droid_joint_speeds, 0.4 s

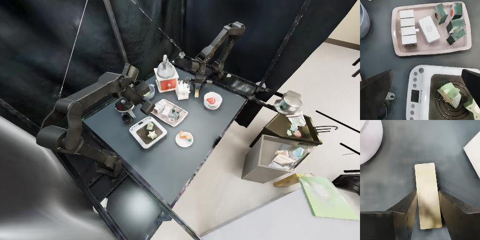R joints -26 68 26 -28 -21 -46, 27 -242 17, -22 43 -88, 89 46 1, 24. L joints 27 81 66 -51 11 24, 94 157 148, -3 -45 -89, -100 6 0, 86. Camera -358 434 676, 38 -48 -79, -78 -63 1

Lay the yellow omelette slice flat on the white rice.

[0.01, -0.17, 0.23, -0.40, 0.01, 0.01, 0.82, 0.00, 0.00, 0.00, 0.00, 0.00, 0.00, 0.00]
